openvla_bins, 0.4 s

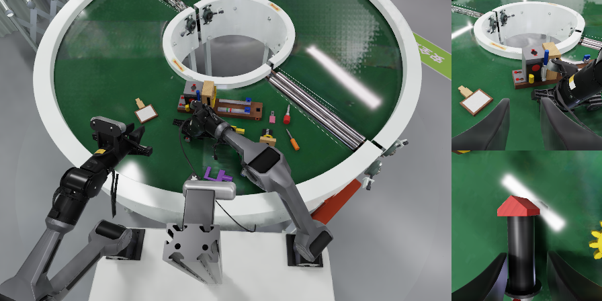R -133 -68 1047, -31 15 94, 91 33 25, 35. L -250 -60 754, 29 -60 75, 95 28 -14, 27. Camera 921, 1 -47 -88

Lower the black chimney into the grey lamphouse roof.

128 128 129 128 128 128 92 128 128 128 128 128 128 71
